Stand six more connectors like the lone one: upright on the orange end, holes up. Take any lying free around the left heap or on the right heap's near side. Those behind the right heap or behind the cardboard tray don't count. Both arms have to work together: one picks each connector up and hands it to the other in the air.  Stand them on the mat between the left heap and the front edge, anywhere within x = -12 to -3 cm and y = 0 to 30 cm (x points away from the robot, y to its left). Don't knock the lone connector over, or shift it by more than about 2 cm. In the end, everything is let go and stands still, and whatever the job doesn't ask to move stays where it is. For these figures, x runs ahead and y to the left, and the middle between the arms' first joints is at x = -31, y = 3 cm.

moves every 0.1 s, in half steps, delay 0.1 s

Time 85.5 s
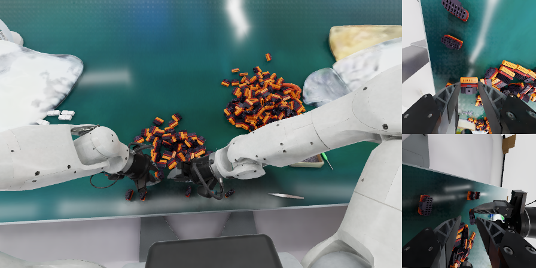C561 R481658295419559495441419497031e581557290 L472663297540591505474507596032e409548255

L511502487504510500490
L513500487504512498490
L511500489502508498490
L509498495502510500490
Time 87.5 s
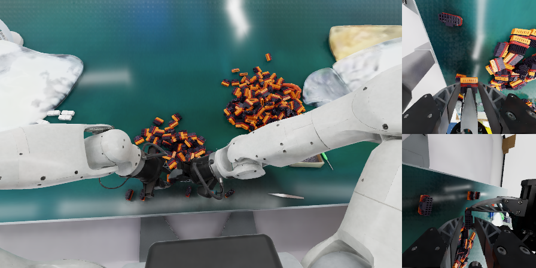C561 R481658295419559495441419498014e581557290 L482659294544590502494500600032e411546256

hold
hold
hold
R500500500500500500504 L500500500500500500514
L500500500500500500512
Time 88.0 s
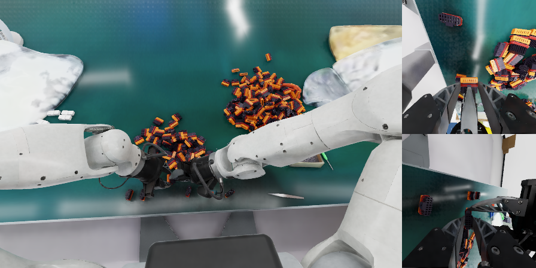C561 R481658295419559495441419498014e581557290 L482659294544590502494500600035e411545256

L496490500500500500509
L492480499
L488476501
L488474501
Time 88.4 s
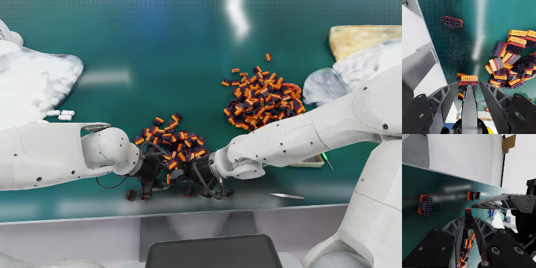C561 R481658295419559495441419498014e581557290 L480656294543590502495500600043e411544254

L492484501
L498494502
hold
hold
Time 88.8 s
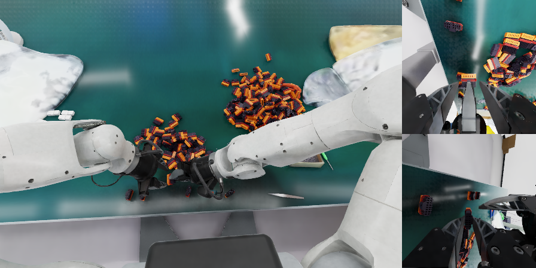C561 R481658295419559495441419498014e581557290 L479654294543590502495500600043e411543252

L495502506e500502502
L485506525500492504500e505502511
L470512555499484510500e514500524
L459516582498478516500e524500539
L451518601498474518500e533504552
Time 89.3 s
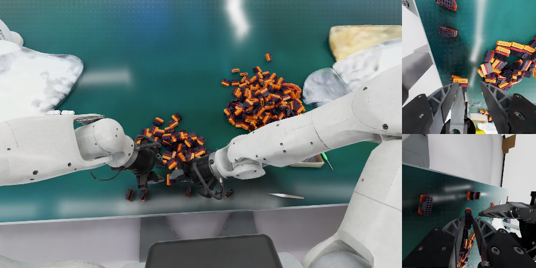C561 R481658295419559495441419498014e581557290 L474656303537593505485500599043e413544256

L450518613498472518500e538508558
L453518624500470520500e545514565
L464516629500468518500e551520570
L481514627501470514500e555528572
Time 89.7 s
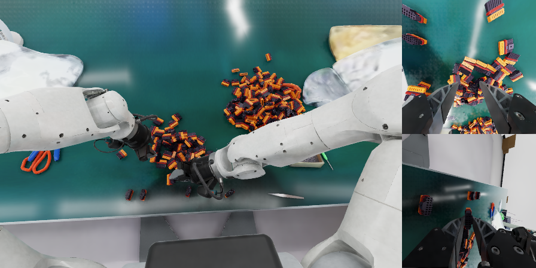C561 R481658295419559495441419498014e581557290 L464659327522597511464498593043e422546268

L497512622501470512500e557536570
L516512612499472508500e557544568
L533512604500474502500e558548562
L543514589498476498500e555550554
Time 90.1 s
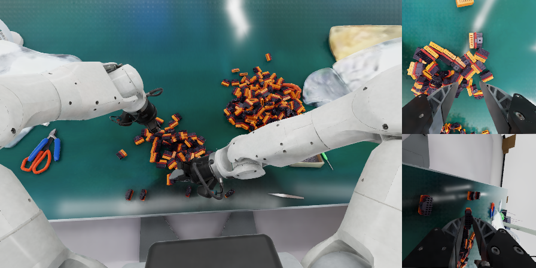C561 R481658295419559495441419498014e581557290 L466661350514598514446496584043e433553280

L551514574498480496500e551550548
L554514560498482496500e546546537
L552512544499486494500e539540530
L541510532499490494500e528532521
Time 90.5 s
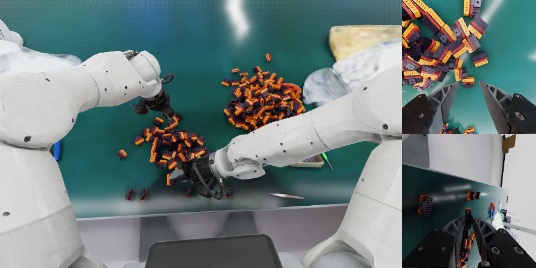C561 R481658295419559495441419498014e581557290 L476663362515598514436499576043e441561288

L522506518498494496500e517520512
L511502507e508510505
L504500502
hold
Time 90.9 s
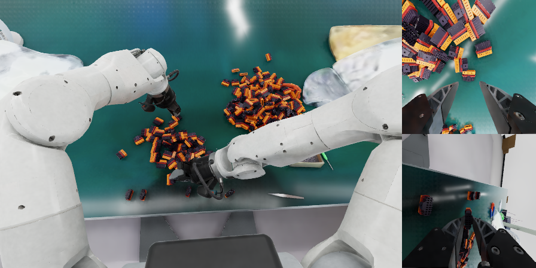C561 R481658295419559495441419498014e580557290 L479664364516598514434500575043e444564290

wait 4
R499508494499504492500 L502506500
R499516486498508484500 L502510500
R495518475497508476500 L502512500
R497520476497510472500 L502510502500502500500
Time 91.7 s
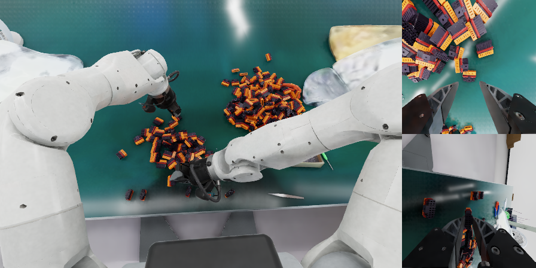C561 R482661294426567498433426503014e578555290 L479665364516598514433501575043e445565290

R494510483498504480500 L502506502
R497510486496506477500 L500506502
R499512490497512472500 L498510502502502502500e512498501
R495510487497510468500 L498512502e514500503
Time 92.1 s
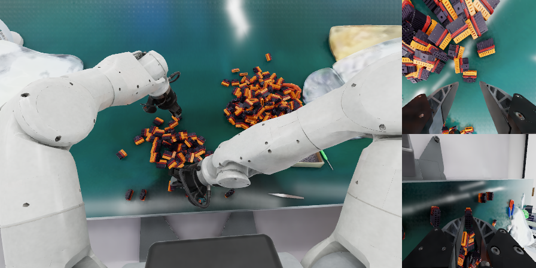C561 R481664291439580501421440511014e570551289 L480667364517598513434501575043e445566291

R497510486495510467500 L496512500500504502500
R497508494497512468500 L496510502
R497510494497512468500 L496512502
R496510496497510468500 L498512502500502500500
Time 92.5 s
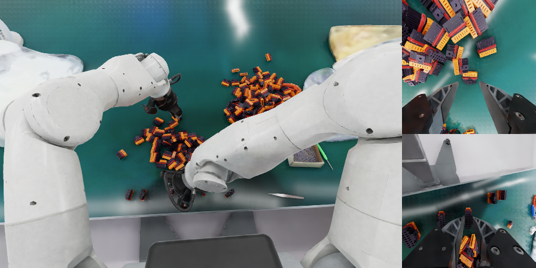C561 R482666289460592502411461522014e560548288 L480669364516598513436501577043e447567291

R496512498495510467500 L498512502
R496512500495512467500 L496512502500502502500
R494512499497512470500e427498486 L496512502
R494508497498506480500e447498488 L498508502
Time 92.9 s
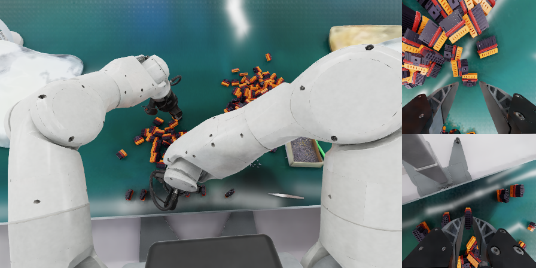C561 R482668288483598501407483532014e548547287 L480671364516598513437501577043e447568292

R496508500500504482500 L498508500
R500508500498508480500 L498508502
R496508498498508480500 L498510502
R496510498499504488500 L498510502
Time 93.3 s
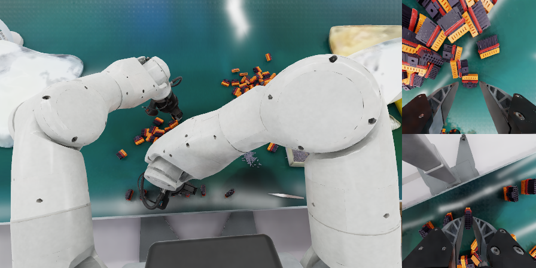C561 R483669289496600500407497537014e540548285 L480672364516598512437501577043e448569292

R494510497499502492500 L498510502e512498501
R498508498 L498506502e514496501
R498508500e505516513 L496506502
R500508500e510518515 L496502504
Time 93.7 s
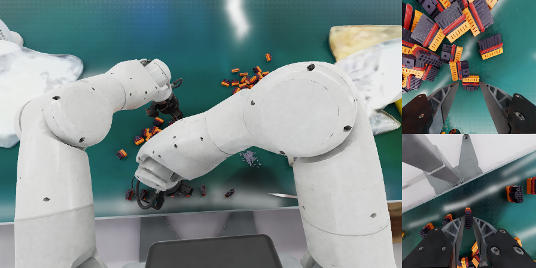C561 R482671289501600500407501537014e537549285 L480674364516598512437501577043e450570293

R496506498 L498504504
R498506500 L498508502
R498506502 L498508502
R498506502 L498508502
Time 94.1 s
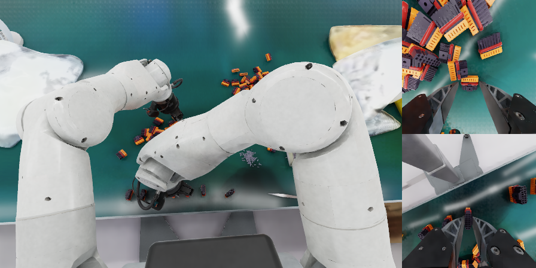C561 R482672288500600499407501538014e537552287 L481675365516598513437501577043e450570293

R500506502 L498506502
R500508500e507514511 L498508502
R500506500e507514511 L498504502
R496502498 Le508496501
